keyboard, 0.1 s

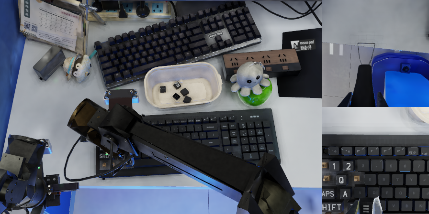R -99 801 307, -1 93 37, 100 0 4, 14. L -267 792 182, -2 98 19, 100 1 8, 24. Camera 878, -3 90 43, 100 3 0

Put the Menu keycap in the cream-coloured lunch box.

R> d6 r2 w12 k1 x3 L> x24
